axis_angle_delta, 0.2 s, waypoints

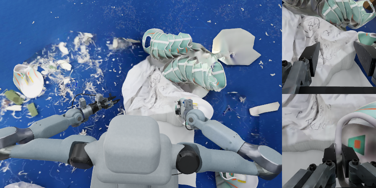R 322 -266 309, 40 15 -91, 19 -98 -7, 9. L 354 149 381, 53 -77 -35, -53 -63 57, 52. Camera -10 -21 1517, 33 1 -94, 5 -100 1

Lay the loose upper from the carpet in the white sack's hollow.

right position: -0.8 6.6 0.1; rotation: 0.07 0.01 1.00 15.5; gripper: 0.0
left position: 0.0 0.0 0.0; rotation: -0.56 -0.44 0.70 0.2; gripper: 5.2
